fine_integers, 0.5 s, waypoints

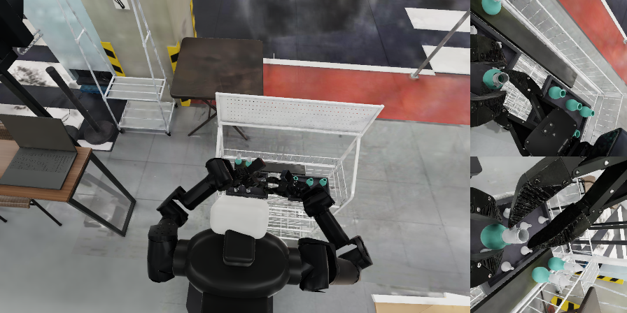R 450 -121 103, 35 73 -59, 90 -43 0, 37. L 447 -116 164, 35 -56 -75, -86 -51 -2, 34. Camera -101 12 1335, 50 2 -87, 7 -100 2
45031,-12145,10323,-20579,-13012,-10545,3715,44678,-11567,16366,23092,-13227,8907,3427

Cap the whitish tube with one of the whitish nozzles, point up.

45035,-12150,10318,-20600,-12994,-10533,0,43546,-7783,16444,23958,-11937,9254,2392
